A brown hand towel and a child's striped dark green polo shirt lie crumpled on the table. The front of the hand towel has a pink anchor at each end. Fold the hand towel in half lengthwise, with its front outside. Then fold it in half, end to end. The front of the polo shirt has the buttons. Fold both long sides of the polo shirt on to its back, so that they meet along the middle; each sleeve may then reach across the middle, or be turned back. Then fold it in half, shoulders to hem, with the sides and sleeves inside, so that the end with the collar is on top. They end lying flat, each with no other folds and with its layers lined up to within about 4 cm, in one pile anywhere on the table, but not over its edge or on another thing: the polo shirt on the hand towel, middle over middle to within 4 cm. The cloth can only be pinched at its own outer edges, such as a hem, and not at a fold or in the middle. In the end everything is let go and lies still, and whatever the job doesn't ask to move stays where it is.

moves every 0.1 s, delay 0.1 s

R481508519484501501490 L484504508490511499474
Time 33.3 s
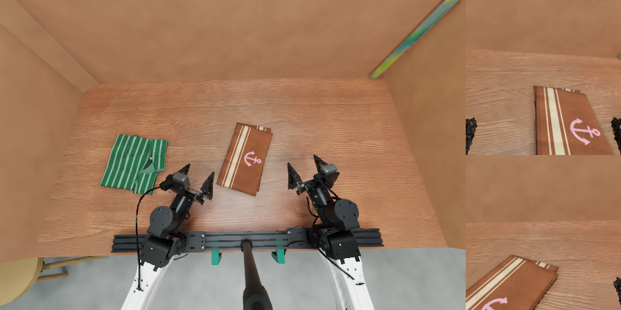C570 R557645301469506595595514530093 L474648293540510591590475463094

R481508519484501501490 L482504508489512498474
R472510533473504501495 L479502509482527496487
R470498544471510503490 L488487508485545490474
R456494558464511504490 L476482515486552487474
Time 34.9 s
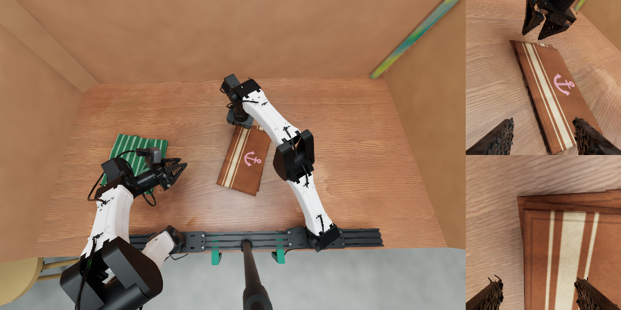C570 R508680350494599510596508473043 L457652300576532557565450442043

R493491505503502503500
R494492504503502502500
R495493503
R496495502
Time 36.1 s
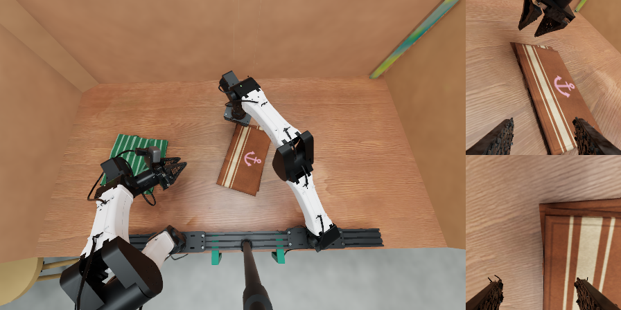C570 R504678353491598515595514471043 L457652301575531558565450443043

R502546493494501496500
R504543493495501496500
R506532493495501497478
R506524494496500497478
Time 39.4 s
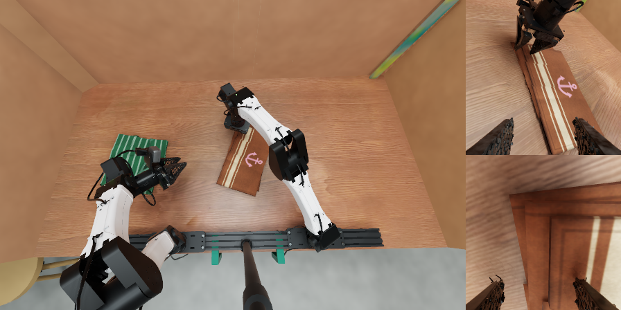C570 R505691349496600507595506469041 L457652301575531558565450443043

R494482509505500503500
R495483507504500502500
R496483507504500502500
R495484508504500503500
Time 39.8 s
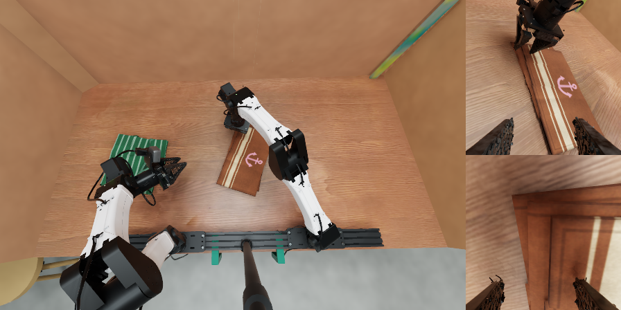C570 R505690350495600508595507469041 L457652301575531558565450443043

R497488505503500502500
R498490503
R499492502
R499492501
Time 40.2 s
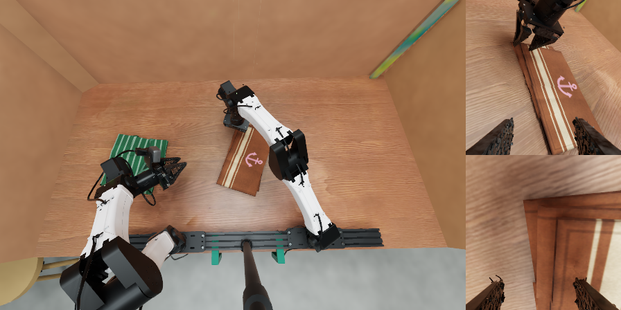C570 R504689351494599509595508469041 L457652301575531558565450443043

R499492501
R499492501
R499493501
R499493501
R499493500
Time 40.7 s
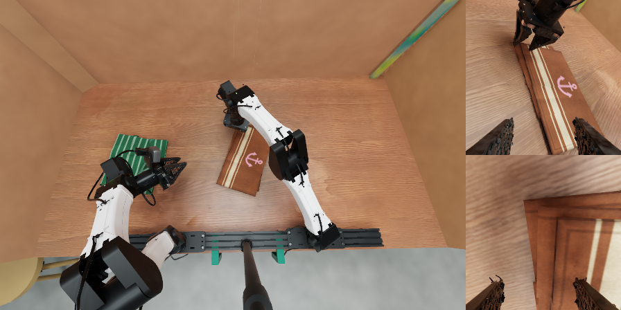C570 R504689351494599509595508469041 L457652301575531558565450443043

R499495501
R500496501
R500499500
hold
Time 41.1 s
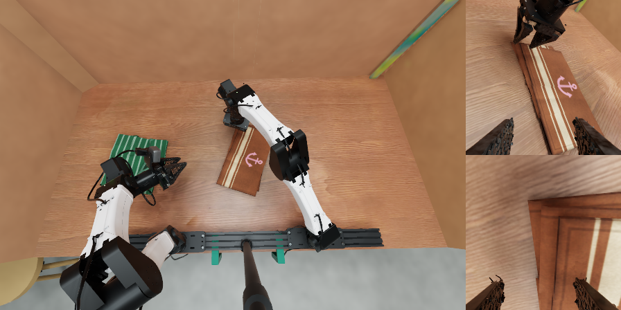C570 R504687351494599510595509469041 L457652301575531558565450443043

hold
R500509500
R499516500
R500521499
R502524495
R503519495497500498479
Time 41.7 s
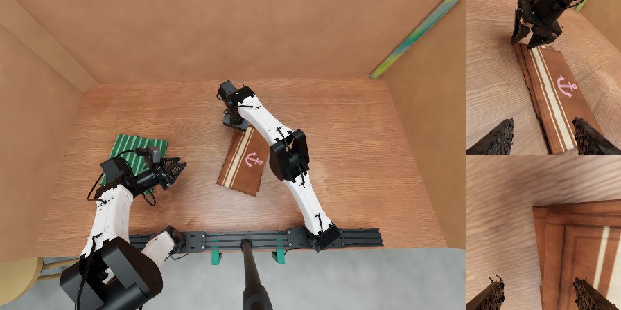C570 R504689352493599512595511469041 L457652301575531558565450443043

R503513496498500499479
R502511497498500499490
R502511496
R502510496
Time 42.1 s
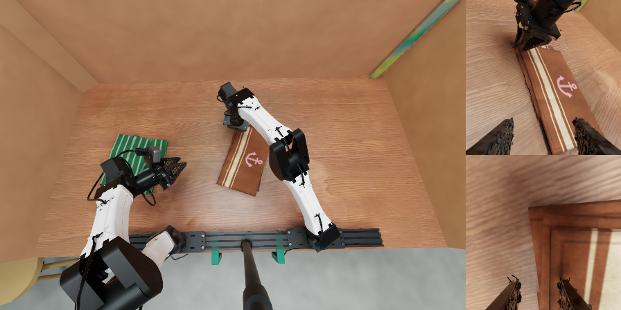C570 R504691352493599512595510469021 L457652301575531558565450443043

R502510496
R502510496498500499479
R502510497498500499479
R501509498499500499490
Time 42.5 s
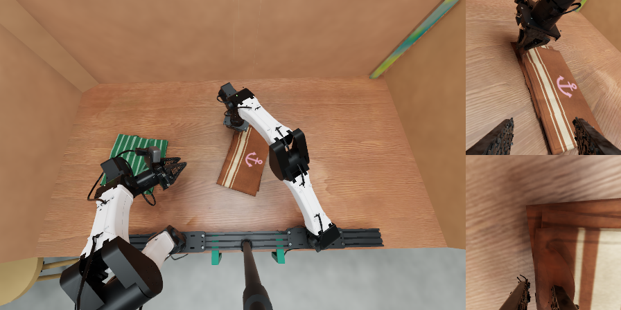C570 R504691351493599511595510469010 L457652301575531558565450443043

R501509498499500499490
R501509498498500499490
R501508497
R501508498
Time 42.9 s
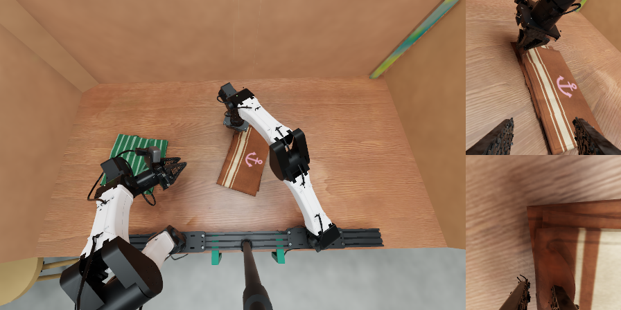C570 R504691352493599512595510469010 L457652301575531558565450443043

R501508498
R501508498
R501508498
R501508499
R501507499
R500507499
R500507499
R501507499
R501507498
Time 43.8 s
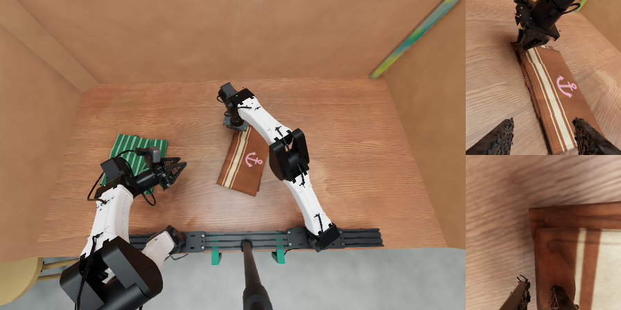C570 R504691352493599512595511469010 L457652301575531558565450443043

R501507498
R501507497
R502507498
R501479493500498504491
R501451488502497508491
R500424483505495513491
R495398487510493518491
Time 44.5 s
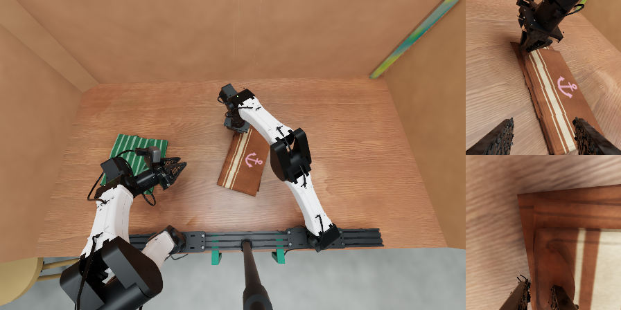C570 R505690348492599508595510470010 L457652301575531558565450443043

R493379490515493522491
R494375488516492524491
R495381477515491524491
R496388468514490524491
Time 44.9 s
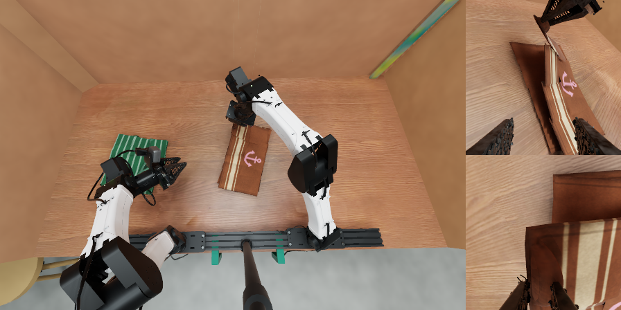C570 R503661344474595517593530477010 L457652301575531558565450443043

R497392456513489524491
R496391450514488525491
R497391444514487526491
R497392439514487527491
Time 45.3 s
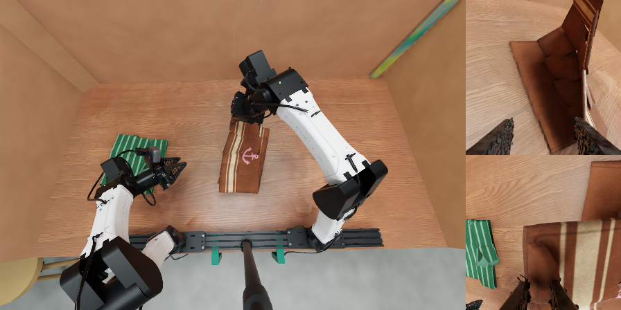C570 R502633333453585523586551489010 L457652301575531558565450443043

R497395435514486527491
R498397433514486528491
R498398431513485529491
R498399429513485529491
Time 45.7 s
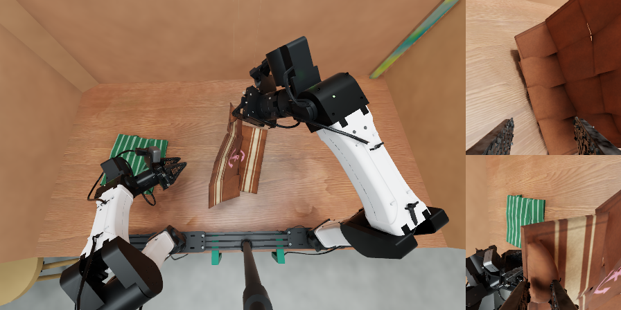C570 R502604317431567527571571505010 L457652301575531558565450443043

R498398435513485530491
R499394441514486531491
R501393455514487531491
R505396464514488529491
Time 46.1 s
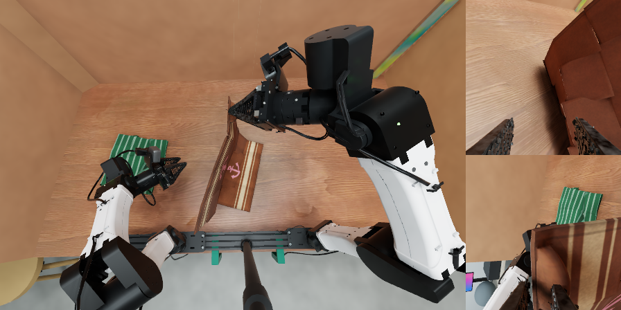C570 R499579305413543524548585521010 L457652301575531558565450443043

R507406470512488526491
R507418475511489523491
R506431479508489520491
R507436479506490518491
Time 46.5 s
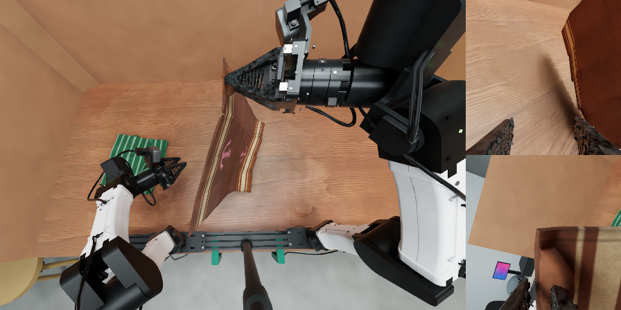C570 R499553302403516519522590537010 L457652301575531558565450443043

R508435477506490517491
R509434474506490517491
R510451474505493512491 L516503501491512497500
R511470475502495506491 L533505502482524494500
